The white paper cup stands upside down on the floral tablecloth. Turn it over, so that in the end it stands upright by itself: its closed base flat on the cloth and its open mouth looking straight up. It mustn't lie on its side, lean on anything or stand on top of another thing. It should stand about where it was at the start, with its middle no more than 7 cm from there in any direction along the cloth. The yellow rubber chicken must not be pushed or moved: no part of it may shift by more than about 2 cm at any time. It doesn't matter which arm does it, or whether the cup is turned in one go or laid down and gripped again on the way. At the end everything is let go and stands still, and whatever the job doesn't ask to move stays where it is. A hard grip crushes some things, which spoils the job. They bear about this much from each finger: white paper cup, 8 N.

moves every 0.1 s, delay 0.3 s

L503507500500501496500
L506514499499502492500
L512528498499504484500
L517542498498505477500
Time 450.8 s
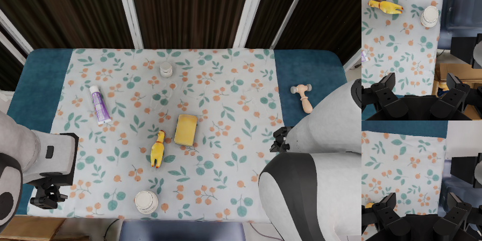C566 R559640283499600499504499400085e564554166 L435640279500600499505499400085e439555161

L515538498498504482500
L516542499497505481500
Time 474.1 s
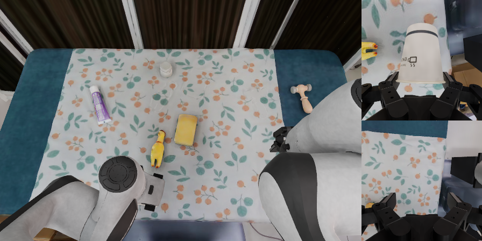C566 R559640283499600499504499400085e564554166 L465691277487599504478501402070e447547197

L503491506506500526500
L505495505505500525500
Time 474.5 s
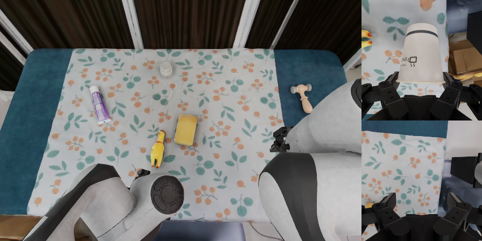C566 R559640283499600499504499400085e564554166 L463688276458590513478503403070e453548193

L519514501500497521500
L523520499498495519500
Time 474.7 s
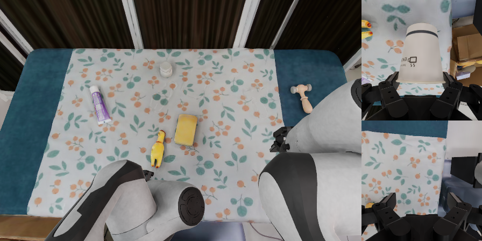C566 R559640283499600499504499400085e564554166 L462686276447583517476505403070e455548193

L524527497496494517500
L522532494495494519500
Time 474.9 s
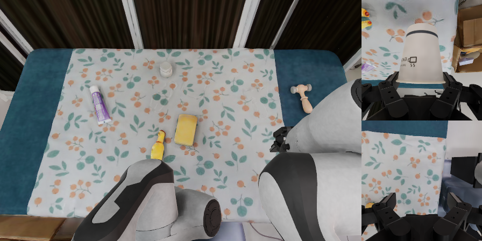C566 R559640283499600499504499400085e564554166 L462683277431568525474509404070e455549202

L519533492496494520500
L514529492495495516500
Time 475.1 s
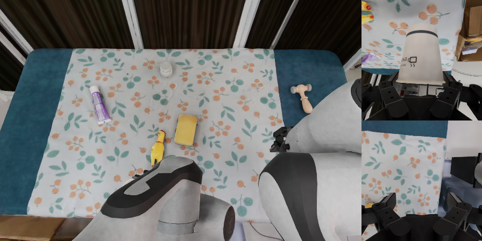C566 R559640283499600499504499400085e564554166 L463682278425560528473510404070e453549213

L510526494495497510500
L505521497494497505500
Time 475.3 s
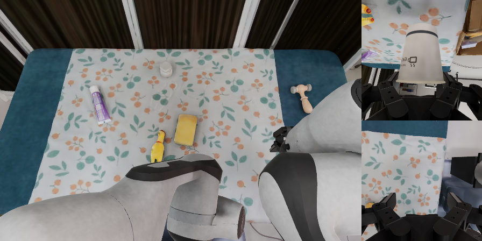C566 R559640283499600499504499400085e564554166 L466683278419552527474510404070e451554230

L501516499495497503500
L499511499495497502500
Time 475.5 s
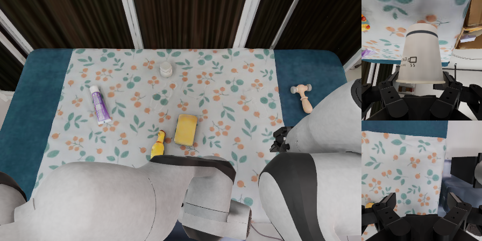C566 R559640283499600499504499400085e564554166 L468687276414543526475508404070e455563245

L500512498495498502500
L501514496495499501500
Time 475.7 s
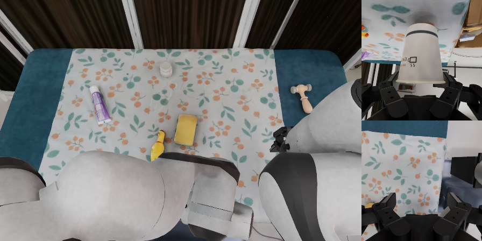C566 R559640283499600499504499400085e564554166 L469690276413542526475507403070e456567249

L501514496495499501500
L501514495495498501500
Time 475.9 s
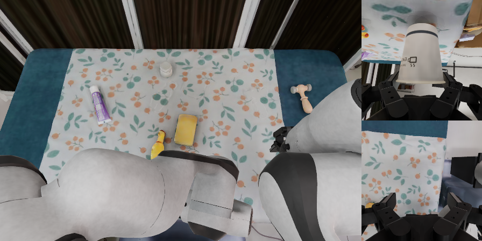C566 R559640283499600499504499400085e564554166 L469690277412541525476507403070e456567249

L501514495495498501500
L501514495494498501500
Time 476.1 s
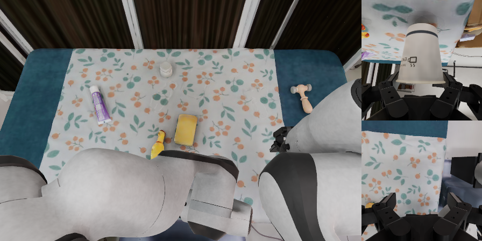C566 R559640283499600499504499400085e564554166 L469690277413541525475507403070e457567249

L501513495494498501500
L501513495494498501500
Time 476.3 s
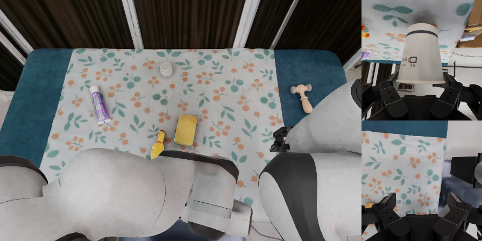C566 R559640283499600499504499400085e564554166 L469691277413541526475508403070e457567249

L501512495495498501500
L501509496495499501500
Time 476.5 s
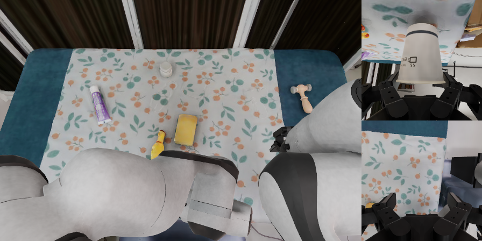C566 R559640283499600499504499400085e564554166 L469691277412541525475507403070e457567250

L501504498497499501500
hold
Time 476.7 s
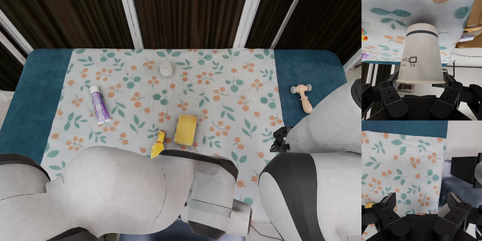C566 R559640283499600499504499400085e564554166 L469692277412541525476507403070e457568250

L501501498
L501500498
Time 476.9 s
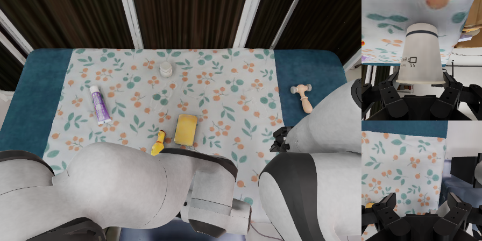C566 R559640283499600499504499400085e564554166 L469694276412541523477504403070e457570252

L501500498
L500500498
